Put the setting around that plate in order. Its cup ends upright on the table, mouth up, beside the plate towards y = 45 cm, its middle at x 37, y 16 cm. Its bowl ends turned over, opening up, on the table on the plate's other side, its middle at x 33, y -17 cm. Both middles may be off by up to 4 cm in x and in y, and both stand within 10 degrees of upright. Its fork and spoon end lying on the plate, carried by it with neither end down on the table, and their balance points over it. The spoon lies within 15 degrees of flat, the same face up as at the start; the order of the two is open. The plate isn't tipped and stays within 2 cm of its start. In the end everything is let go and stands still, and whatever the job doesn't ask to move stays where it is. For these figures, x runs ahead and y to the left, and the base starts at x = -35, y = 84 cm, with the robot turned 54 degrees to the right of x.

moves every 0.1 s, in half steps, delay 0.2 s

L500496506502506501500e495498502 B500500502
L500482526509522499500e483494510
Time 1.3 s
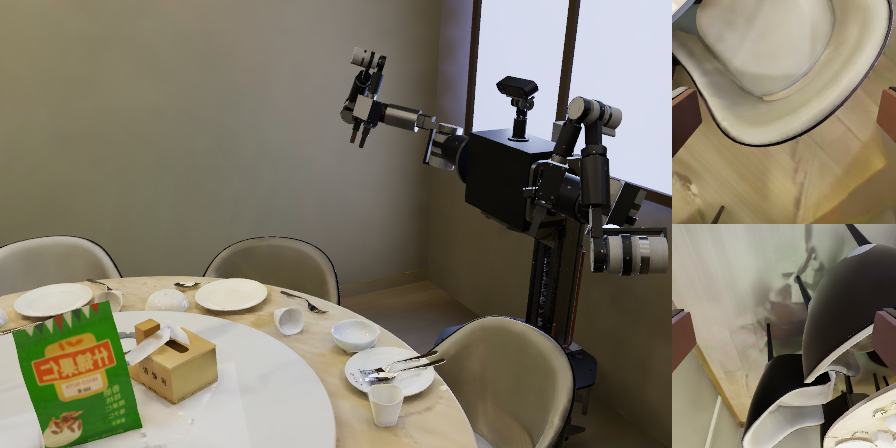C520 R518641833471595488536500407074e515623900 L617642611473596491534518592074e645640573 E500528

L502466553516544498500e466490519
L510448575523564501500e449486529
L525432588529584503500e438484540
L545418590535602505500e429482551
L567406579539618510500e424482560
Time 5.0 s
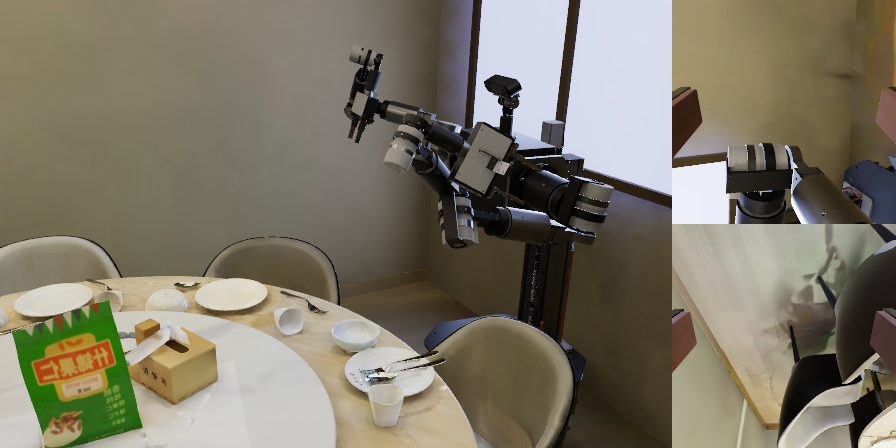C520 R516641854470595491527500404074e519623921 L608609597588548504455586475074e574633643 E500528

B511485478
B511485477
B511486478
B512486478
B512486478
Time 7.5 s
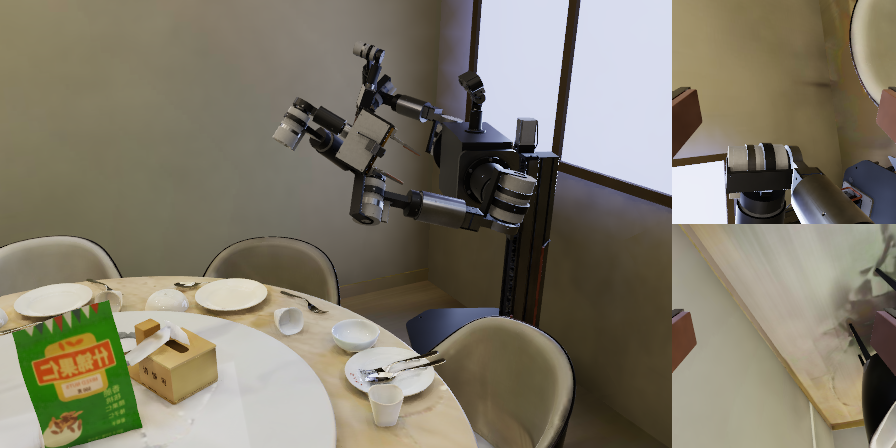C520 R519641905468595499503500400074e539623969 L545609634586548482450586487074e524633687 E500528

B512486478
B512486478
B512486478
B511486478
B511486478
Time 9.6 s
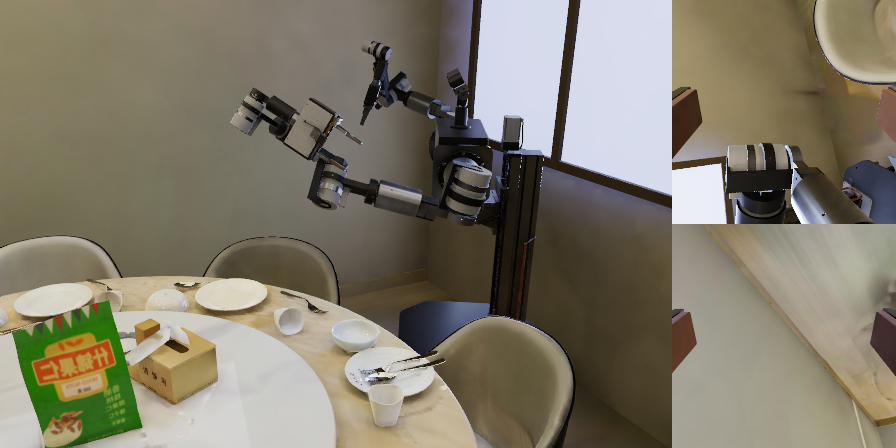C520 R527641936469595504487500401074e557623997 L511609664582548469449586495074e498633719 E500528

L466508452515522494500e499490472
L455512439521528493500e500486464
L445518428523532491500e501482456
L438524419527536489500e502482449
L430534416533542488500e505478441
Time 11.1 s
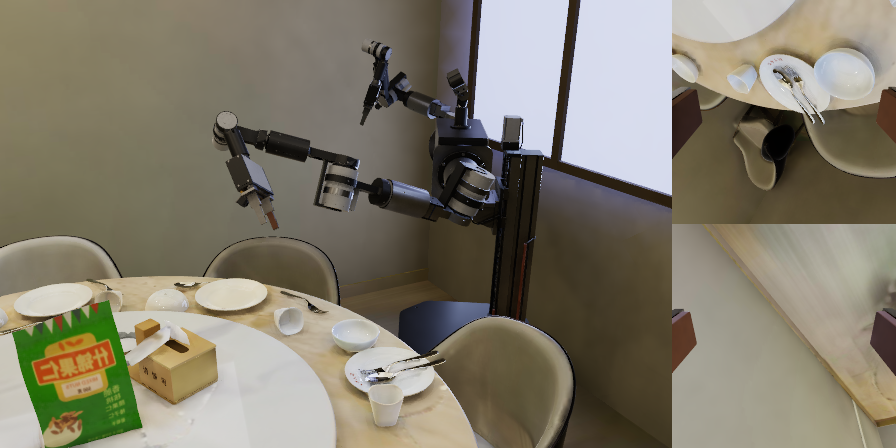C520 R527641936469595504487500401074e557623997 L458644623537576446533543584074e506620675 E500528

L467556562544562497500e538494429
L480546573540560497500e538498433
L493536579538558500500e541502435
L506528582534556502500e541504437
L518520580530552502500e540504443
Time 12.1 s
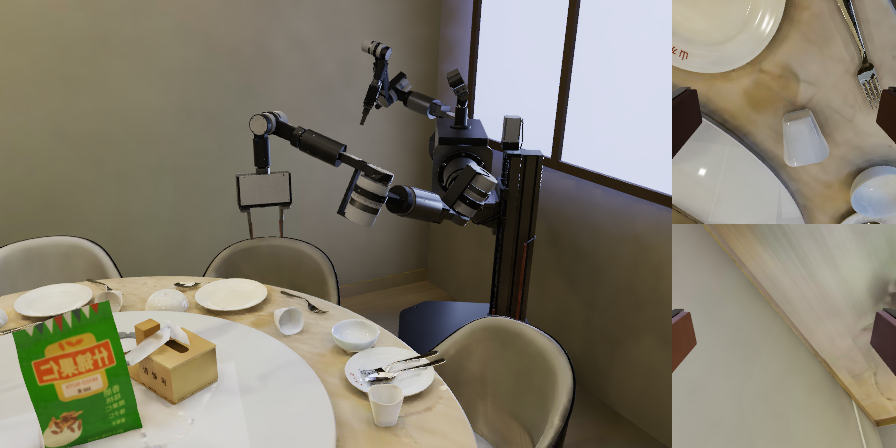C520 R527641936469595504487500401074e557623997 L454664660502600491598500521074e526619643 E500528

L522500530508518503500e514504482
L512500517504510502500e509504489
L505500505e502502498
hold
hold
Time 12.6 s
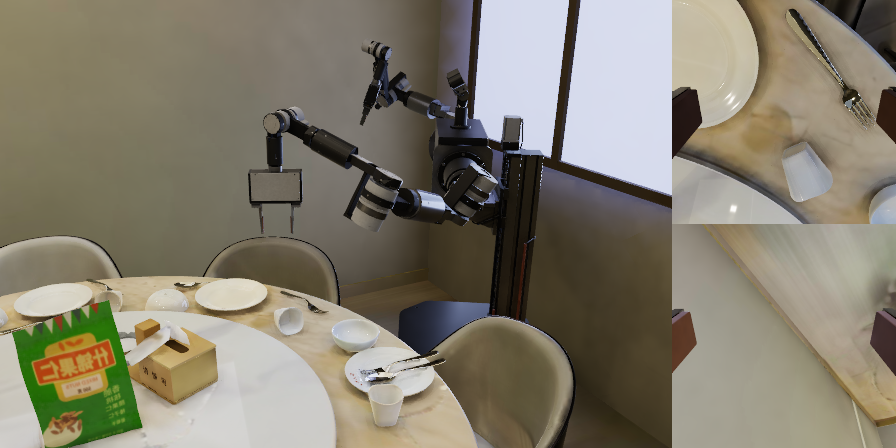C520 R527641936469595504487500401074e557623997 L460664669500600500600500503074e530620638 E502529

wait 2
E729531
E729531
E686513
E615501
E544500
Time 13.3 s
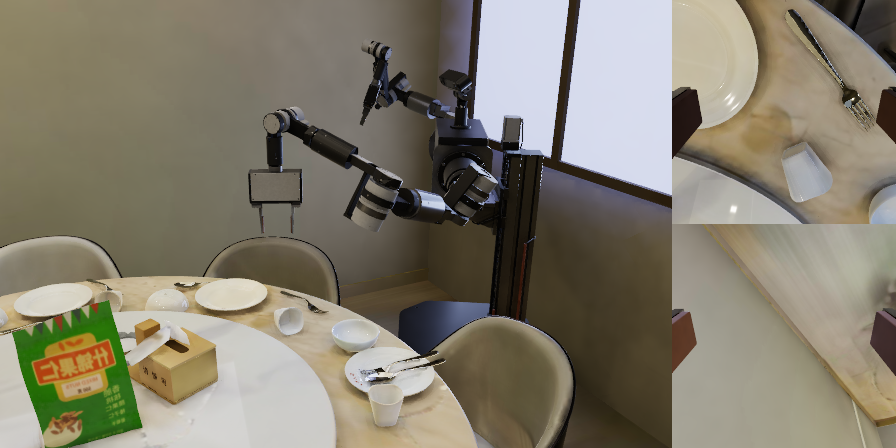C520 R527641936469595504487500401074e557623997 L460664669500600500600500503074e530620638 E525534

E508500
hold
hold
L508520496500490500494
L518538491500480500494
L532566482500464500484
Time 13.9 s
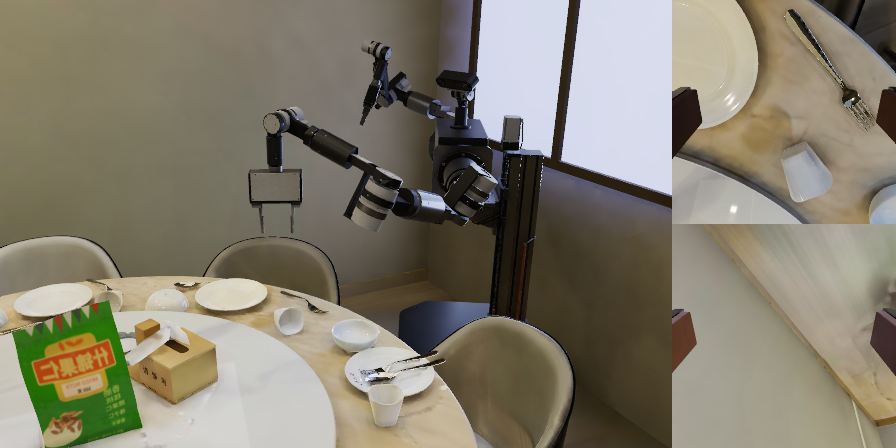C520 R527641936469595504487500401074e557623997 L460665669500600500600500505072e531621637 E546534

L543588478500450500486
L550602476500446500480
L554608474500444500484
L546606478500452500484
L538602482501460498488
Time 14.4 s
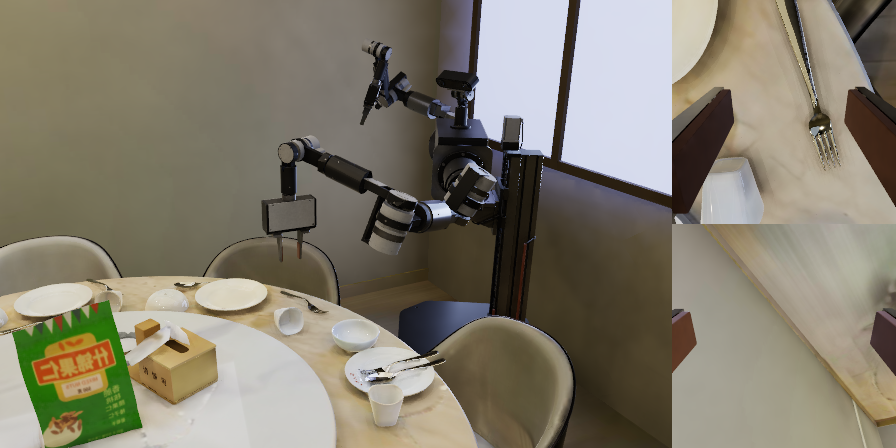C520 R527641937469595504487500401074e557623997 L470686664499600500589501545045e540632626 E546534

L524578489500476497494
L511554493498492499500
L504528498
L503508500
hold
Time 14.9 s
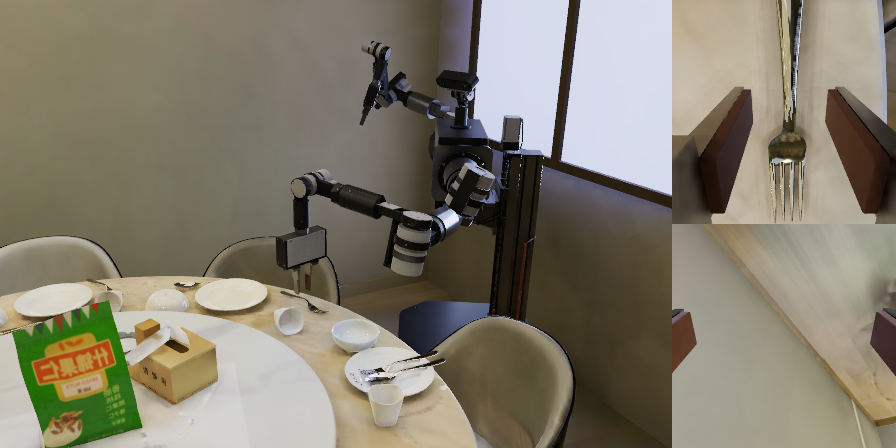C520 R527641936469595504487500401074e556623996 L477706661500600500576500565030e548642620 E546534

hold
L498516499
L497532500500502500500
L499538502
L502536501
L503520500500500500469
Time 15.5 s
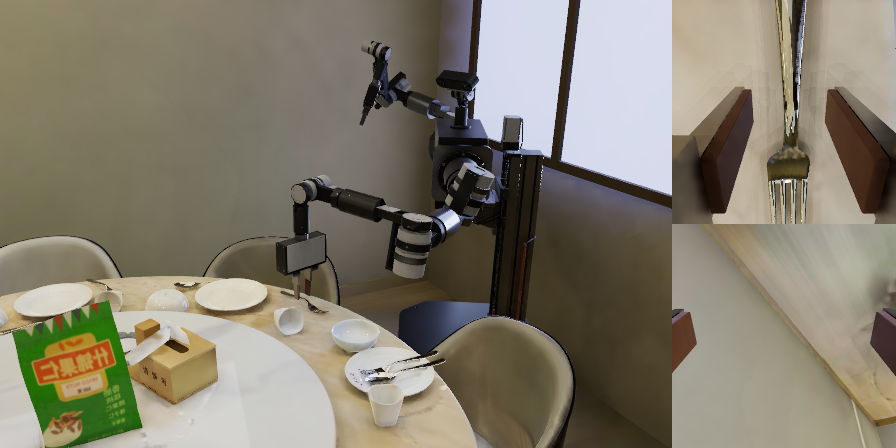C520 R527641936469595504487500401074e556623996 L476710661500600500576500565030e549643619 E546534

L500506500500500500469
L500502500500500500492
L500502500500500500493
L500502500500500500493
L500502500500500500493
L500478500
L500456500
L497448500
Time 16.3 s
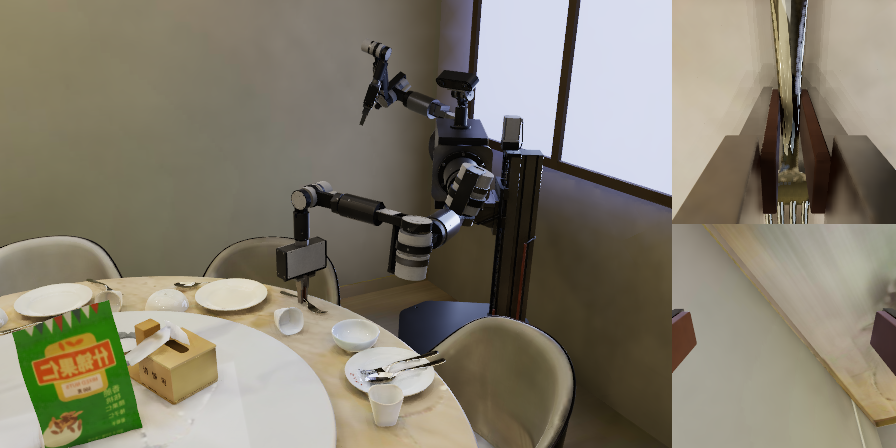C520 R527641936469595504487500401074e556623996 L477713661500600500576500565007e549644619 E546534

L497448500
L499472502
L499494502
hold
hold
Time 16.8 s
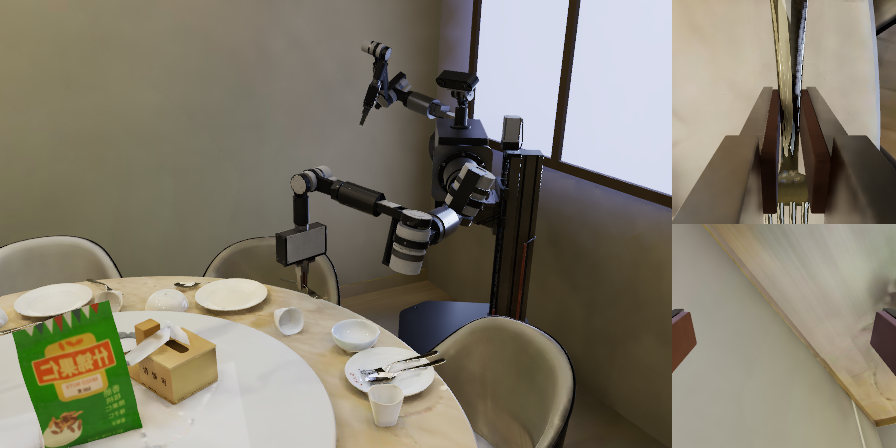C520 R527641936469595504487500401074e556623996 L477703661500600500576500565007e547641620 E546534

L483500505502510501493
L464500509503520500493
L436502518503536500493
L413502524504548501493
L400502527506556502493
L392502531506560502493
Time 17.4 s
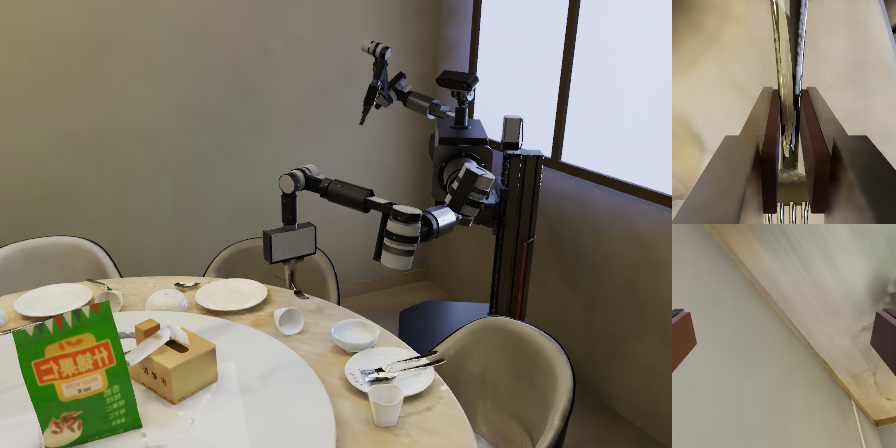C520 R527641936469595504487500401074e556623996 L466703664499600502588500547007e540638626 E546534

L391502532504560501493
L394504532504560501493
L424522523504542501493
L453538516503524500493
L479536506501510498493
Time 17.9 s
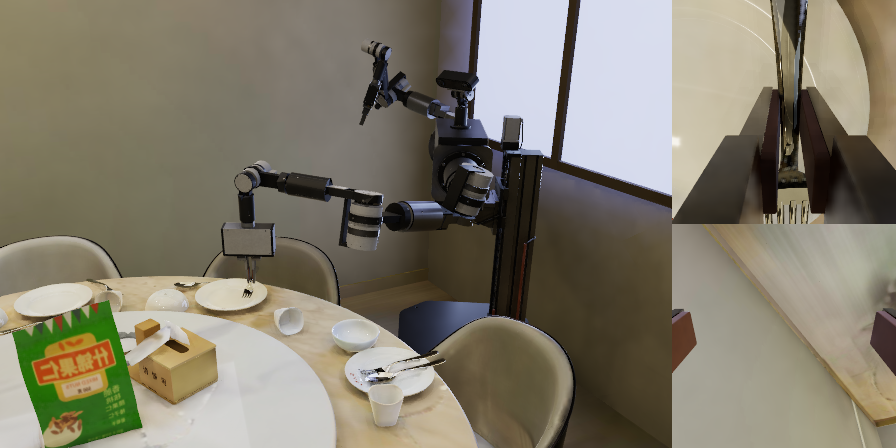C520 R527641936469595504487500401074e556623996 L438703671500600508600500493007e519635645 E546534

L497530503
L502516501500500500517
L500504500500500500517
L500502500500500500508
L500502500
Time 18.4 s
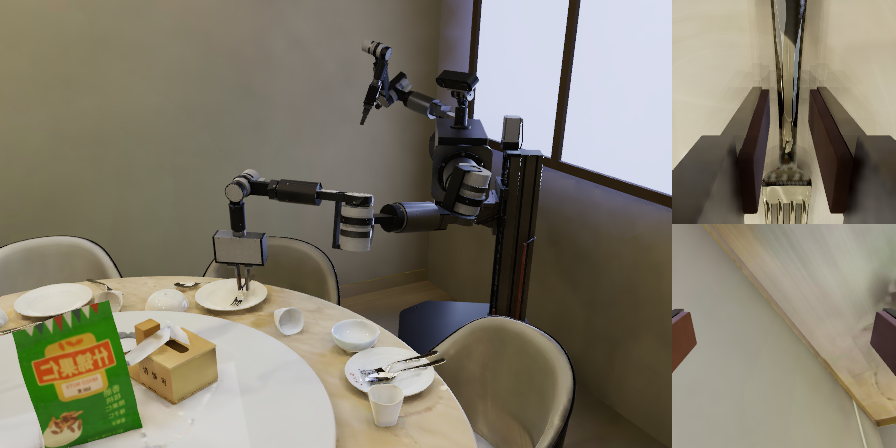C520 R527641937469595504487500401074e557623997 L433710673501600509599500485020e514638651 E546534

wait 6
L500484500
L500466500
L511448483504494501500
L522436466506488502500
L542454439513480503513
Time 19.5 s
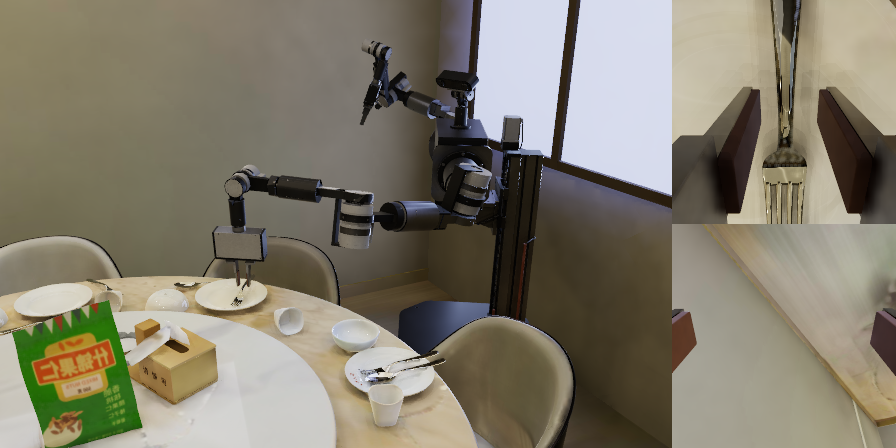C520 R527641937469595504487500401074e557623997 L434705673501600509599500486024e516637649 E546534

L557478417519472505513
L563488407520470504513
L563488407519470502509
L563488407517470504512
L564488408519470505509
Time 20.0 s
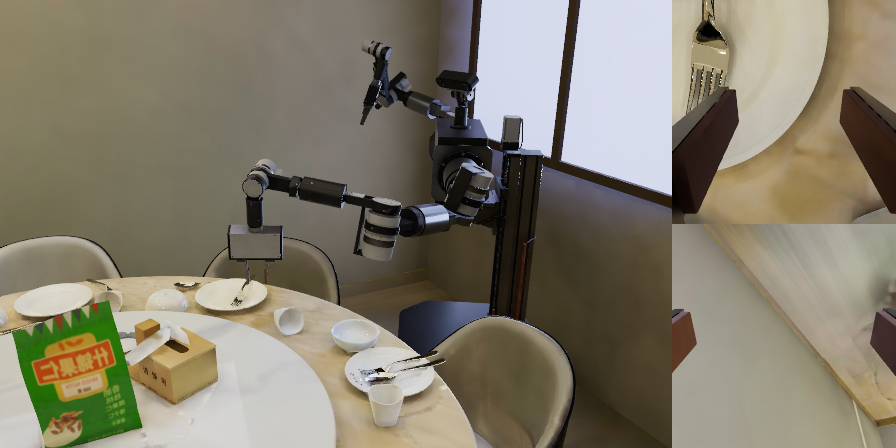C520 R527641937469595504487500401074e557623997 L447696654495597523600503508044e533638631 E546534

L564488408520468504512
L563488410520470504509
L557494417517472504511
L552502424516472503508
L531518458512482502505
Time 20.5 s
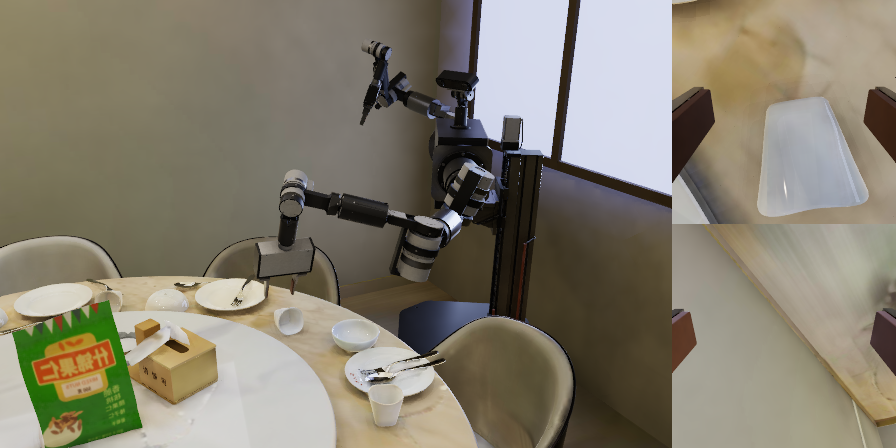C520 R527641936469595504487500401074e557623997 L464693629483591537593502536066e555645616 E546534

L512530489507490501500
L504520498
L501506498
hold
hold
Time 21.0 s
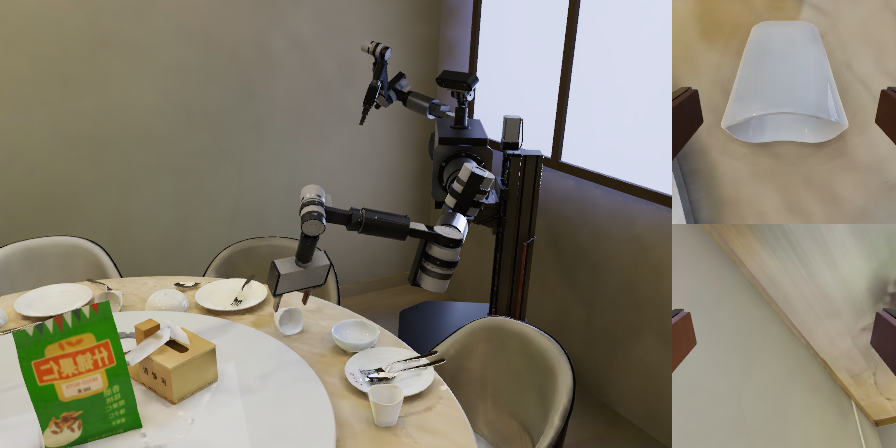C520 R527641936469595504487500401074e556623996 L470697621477588541588500548073e566649612 E546534

hold
L495516506
L490530512
L490538518
L492542519
L492540516
L493534515
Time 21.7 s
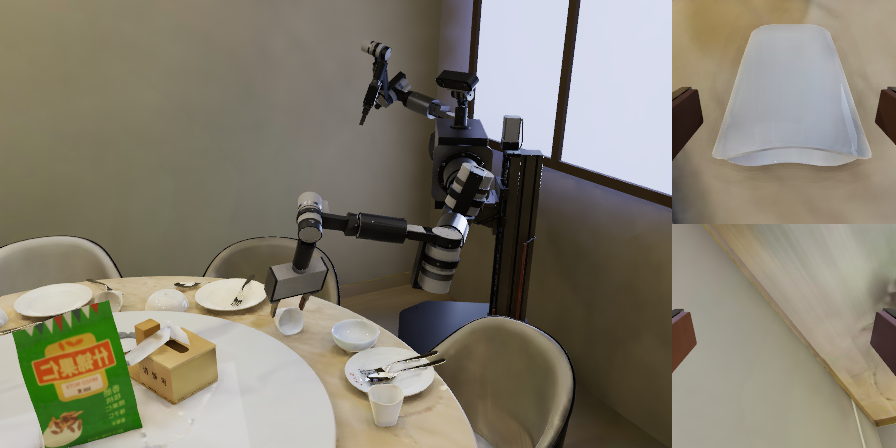C520 R527641936469595504487500401074e556623996 L468703624477588541588500548073e565650612 E546534

L498520509500500500460
L500506503500500500460
L500502500500500500460
L500502500500500500460
L500502500500500500460
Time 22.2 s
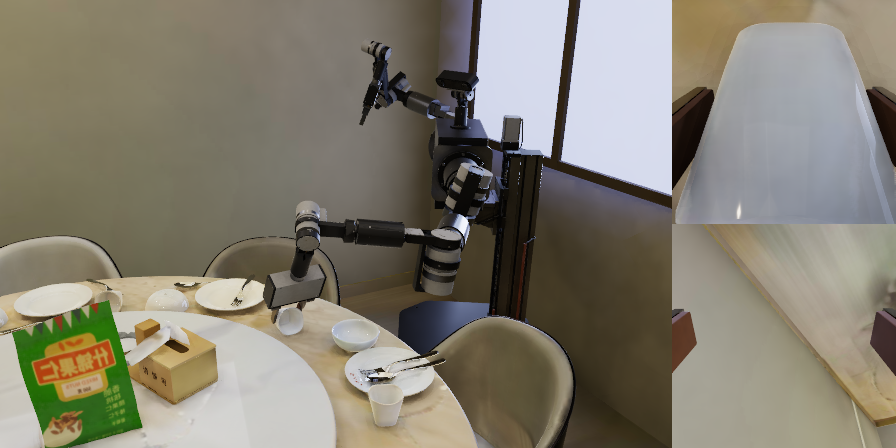C520 R527641936469595504487500401074e556623996 L467708627477588541588500548061e565651612 E546534

L501482498
L501460498
L497452500
L497454500
L499474502
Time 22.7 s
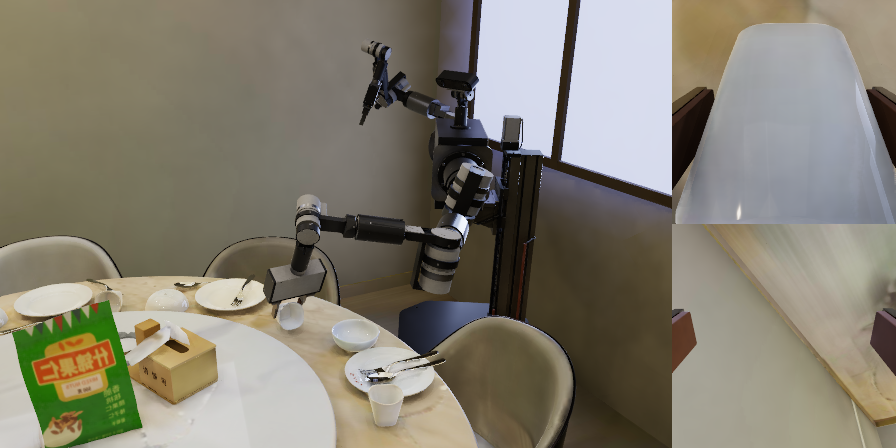C520 R527641936469595504487500401074e556623996 L467703626478588541588500548061e565650612 E546534

L499492502
hold
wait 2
L496502502490502497490
L493502505481506495490
L490502512467514493490
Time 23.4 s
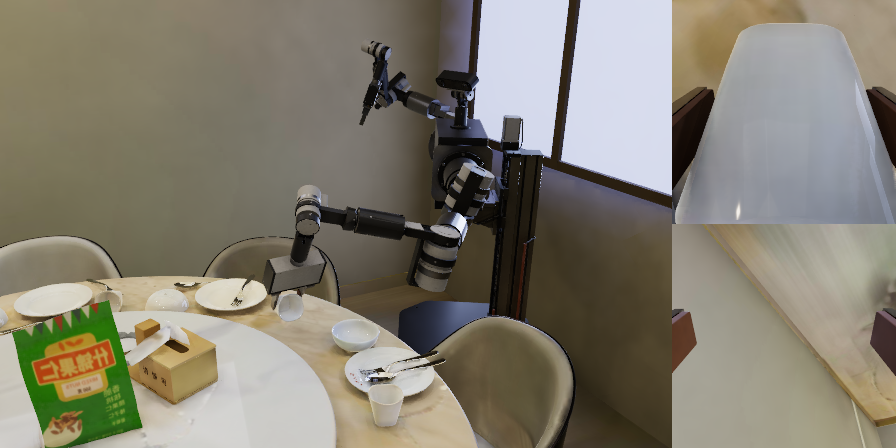C520 R527641936469595504487500401074e556623996 L467698627478589540588501547061e563648613 E546534

L486504517452518489490
L481504520440520487490
L478502521436524486490
L478502524435526485490
L477502525432524486490
